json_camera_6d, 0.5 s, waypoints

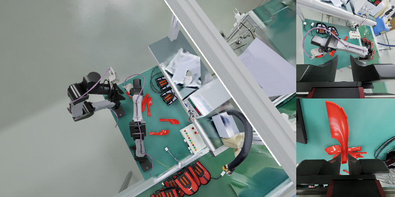R -76 10 1217, -17 12 98, 65 -74 20, 21. L -143 -19 849, 89 4 45, 28 73 -62, 42. Camera 1252, 0 -23 -97
{"right": {"position": [-0.076, 0.010, 1.217], "rotation": [-0.743, -0.667, -0.049, 0.647, -0.736, 0.198], "gripper": 0.021}, "left": {"position": [-0.143, -0.019, 0.849], "rotation": [0.357, -0.682, -0.638, 0.283, 0.730, -0.622], "gripper": 0.042}}

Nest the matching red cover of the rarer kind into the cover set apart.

{"right": {"position": [-0.031, 0.069, 1.173], "rotation": [0.003, -0.996, 0.087, 1.000, 0.001, -0.022], "gripper": 0.000}, "left": {"position": [-0.143, -0.019, 0.849], "rotation": [0.356, -0.683, -0.638, 0.284, 0.730, -0.622], "gripper": 0.042}}
